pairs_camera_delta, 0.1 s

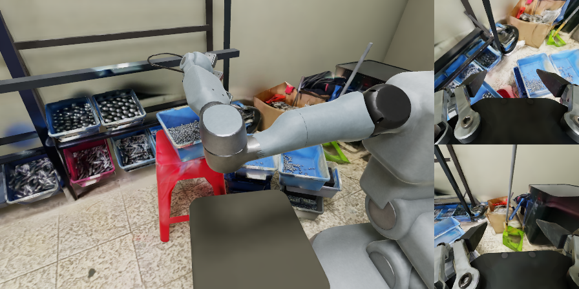R 821 -200 1056, -41 -28 87, 91 -25 34, 101. L 9 -188 1029, 25 18 95, 92 27 -29, 101. Camera 984, 0 -81 -59

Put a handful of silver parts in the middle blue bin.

L: position x=-41 y=+10 z=-31 rotation rx=-9.0 ry=+3.3 rz=+12.5
